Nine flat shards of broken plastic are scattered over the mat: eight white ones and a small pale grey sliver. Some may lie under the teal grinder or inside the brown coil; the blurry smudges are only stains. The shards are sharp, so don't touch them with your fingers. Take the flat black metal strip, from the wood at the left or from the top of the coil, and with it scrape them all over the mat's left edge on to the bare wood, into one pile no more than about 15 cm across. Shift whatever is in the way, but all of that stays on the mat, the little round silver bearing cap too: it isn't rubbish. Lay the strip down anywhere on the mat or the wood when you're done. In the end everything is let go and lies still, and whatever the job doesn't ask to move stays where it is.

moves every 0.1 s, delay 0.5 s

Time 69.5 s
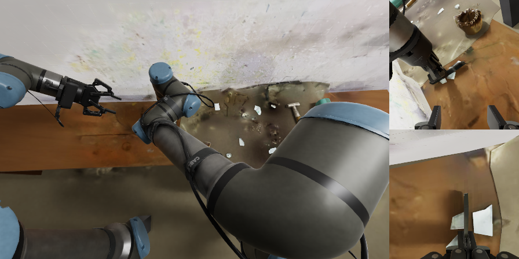C571 R472680327500600500600500491005 L426640318573568497457543420056

R502496499
R503493499
R504488499
R505486500
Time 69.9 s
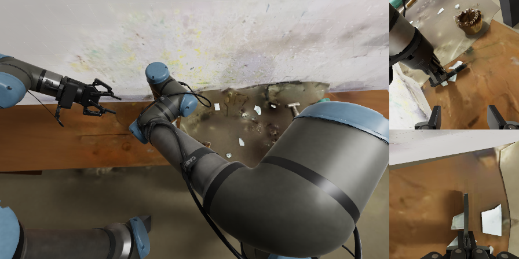C571 R470681327500600500600500491005 L426640318573568497457543420056

R506485500
R506485501
R505485501
R505484501
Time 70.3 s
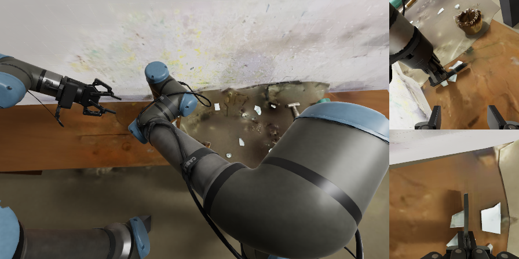C571 R470679326501600500600499491005 L426640318573568497457543420056

R503489501
R502493501
R501498501
R501498501
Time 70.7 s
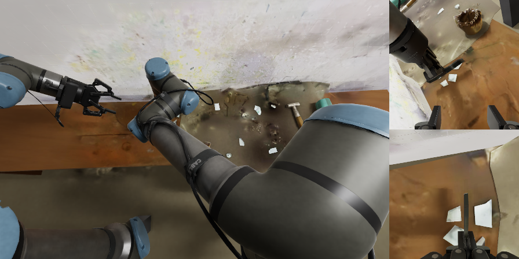C571 R472674326501600500600499491005 L426640318573568497457543420056

R501498501
R501498501
hold
hold
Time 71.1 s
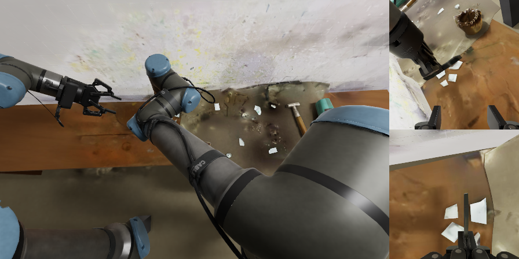C571 R473672326501600500600499491005 L426640318573568497457543420056

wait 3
R508500501
R531500506
R564499510
R598499511500499500495
R624499505500498500495
R643501495500497500495
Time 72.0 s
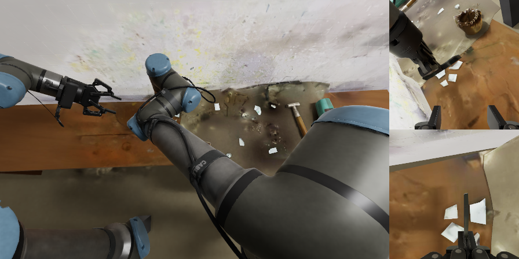C571 R473672326500600500600500491005 L426640318573568497457543420056

R653502480
R600502482
R598503470500498500495
R603506456
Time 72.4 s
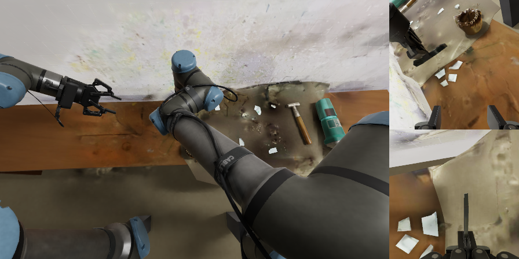C571 R504671330500600500600500492005 L426640318573568497457543420056

R593505459
R581505454500498500495
R578507445
R598511423500498500495
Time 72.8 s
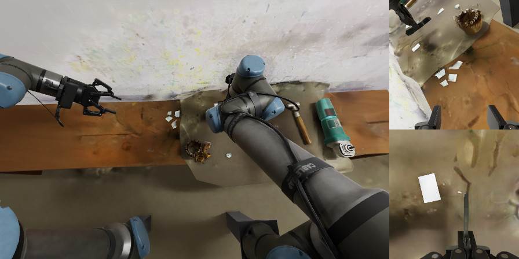C571 R545672326500600500600500494005 L426640318573568497457543420056

R574510430500498500495
R552508444
R530505464
R513503484
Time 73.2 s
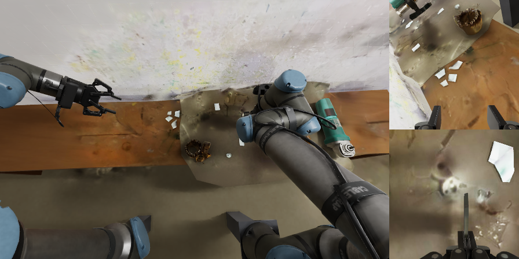C571 R582674308500600500600500497005 L426640318573568497457543420056

R503501496
hold
hold
hold
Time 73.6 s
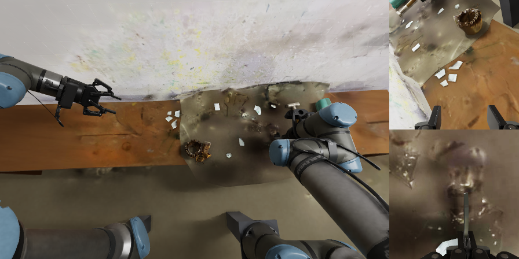C571 R604677287500600500600500499005 L426640318573568497457543420056

R500504499
R500510499
R500512499
R500508500
R500503500
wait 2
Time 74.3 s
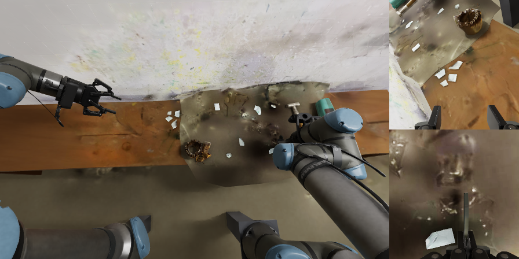C571 R605678286500600500600500499005 L426640318573568497457543420056

hold
R500501500500500500514
hold
hold
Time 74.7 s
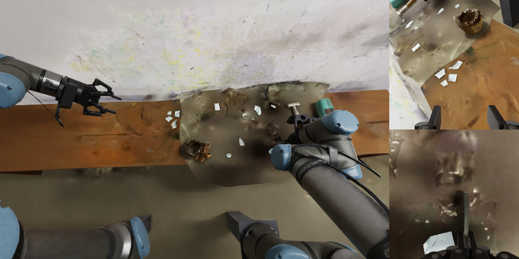C571 R605680286500600500600500499005 L426640318573568497457543420056

R500500499500500500492
R500500499500500500488
R500500499500500500489
R500500500500500500492
R500501500500500500493
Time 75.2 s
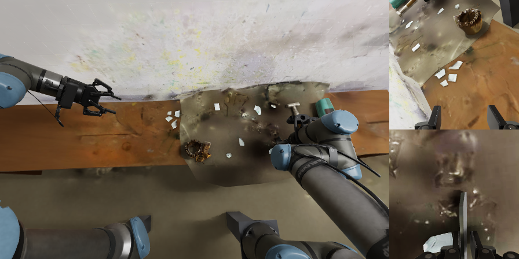C571 R605680286500600500600500499019 L426640318573568497457543420056

R500501500500500500493
R500501500500500500495
R500501500500500500495
R500501500500500500495
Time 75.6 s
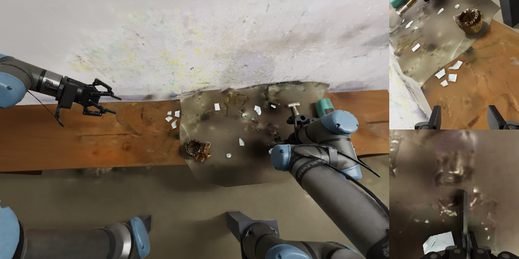C571 R605680286500600500600500499007 L426640318573568497457543420056

R499500500
R498499499
R496499500
R493499500500501500495
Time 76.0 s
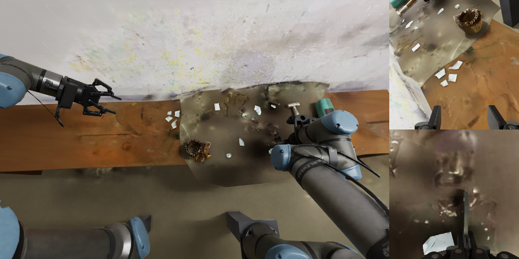C571 R605680286500600500600500499005 L426640318573568497457543420056

R489499501500503500495
R485499501500504500495
R483499502500504500495
R485499502
R486499502500503500495
R485499502500503500495
R483500502500504500495
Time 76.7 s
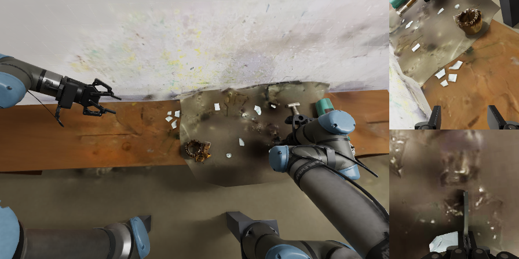C571 R601680286500600500600500496005 L426640318573568497457543420056

R485500502500503500495
R486500502501503500495
R485499502501504500495
R483499503501504500495
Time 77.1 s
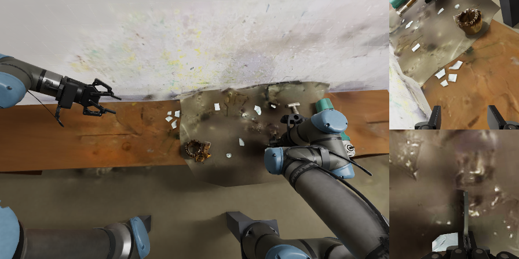C571 R596680286500600500600500492005 L426640318573568497457543420056

R485499503500504500495
R486500503500503500495
R485500503500504500495
R483500504500504501495
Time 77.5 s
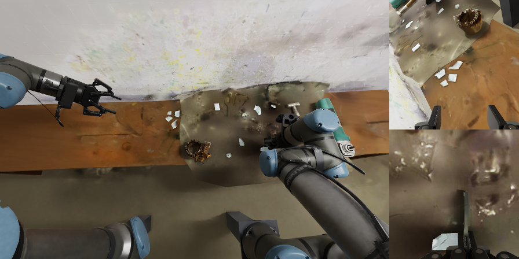C571 R591680286500600500599500488005 L426640318573568497457543420056

R486500503500503501495
R486500504500503500495
R485500505500504500495
R483500505500505500495
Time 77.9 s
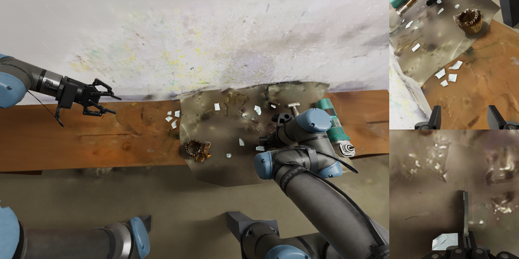C571 R586680287501600500598499483005 L426640318573568497457543420056

R486500504500503500495
R485500504500503500495
R485499505500503500495
R483499506500504500495
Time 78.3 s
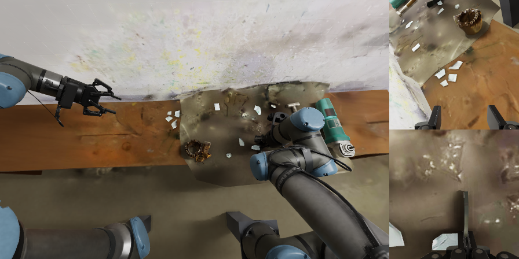C571 R580680288500600500598500478005 L426640318573568497457543420056

R486500505500503500495
R486500506500504500495
R486500506500504500495
R500500500500500500495
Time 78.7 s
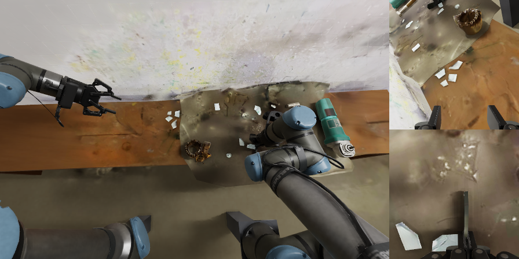C571 R575680289500600500596500473005 L426640318573568497457543420056

R500500500
R510499495
R501499498
hold
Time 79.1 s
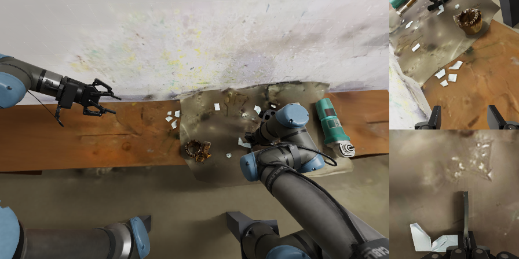C571 R572680290500600499596499471005 L426640318573568497457543420056

hold
hold
hold
hold
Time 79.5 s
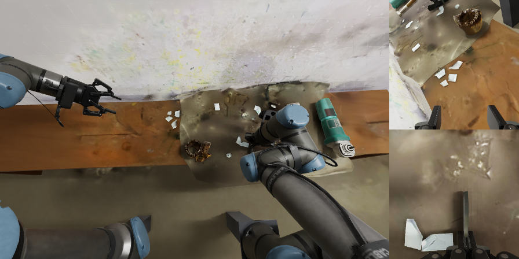C571 R572680290500600499596499470005 L426640318573568497457543420056

hold
R500500502
R500500503
R497500504
R495501504
R490501505500502500495
R487501506500503500495
R484500507500504500495
R486500506500503500495
R486500506500503500495
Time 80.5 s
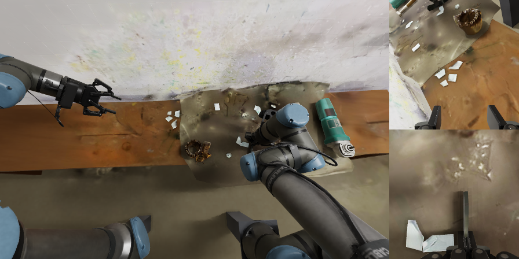C571 R571680291500600500596500470005 L426640318573568497457543420056

R486500506500503500495
R484500507500504501495
R487500506500503501495
R487501506500503500495
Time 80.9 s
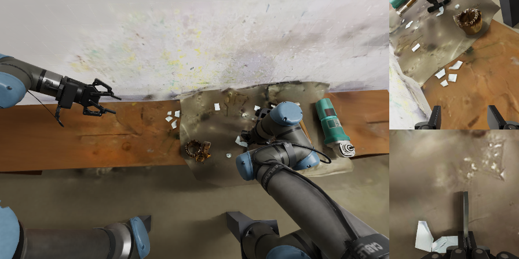C571 R566680293501600500594499466005 L426640318573568497457543420056

R486500507
R484500508500503500495
R487500506
R487501506500503500495
